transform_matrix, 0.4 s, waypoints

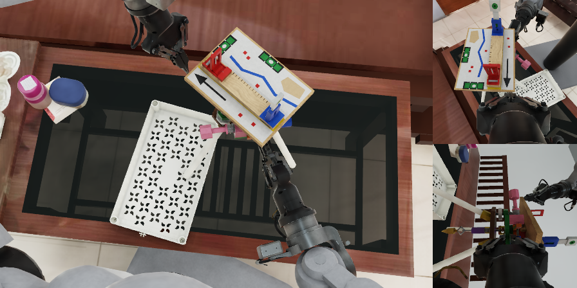R 425 47 280, 69 73 0, 0 -1 100, 10. L 456 220 347, -11 -40 -91, -96 26 0, 0. Camera 120 -5 1193, 26 12 -96, 43 -90 0
right matrix: -0.725 0.002 0.689 0.425 0.689 -0.006 0.725 0.047 0.005 1.000 0.003 0.280; gripper: 0.010
left matrix: -0.238 -0.965 -0.112 0.456 -0.876 0.263 -0.403 0.220 0.419 0.002 -0.908 0.347; gripper: 0.000

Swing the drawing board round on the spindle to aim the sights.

right matrix: -0.726 0.001 0.688 0.425 0.688 -0.008 0.726 0.047 0.006 1.000 0.005 0.280; gripper: 0.000
left matrix: -0.172 -0.982 -0.079 0.445 -0.890 0.189 -0.416 0.216 0.423 -0.001 -0.906 0.348
